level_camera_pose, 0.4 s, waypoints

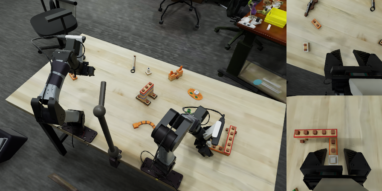R 364 1035 504, 69 68 -24, -42 11 -90, 64. L -313 849 844, 7 86 50, 99 0 -14, 51. Camera 1064, 0 78 63, 100 0 0
R591759376569568476458511410064 L422712461507586550599500486051

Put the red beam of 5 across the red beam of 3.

R593761378569569479460513409065
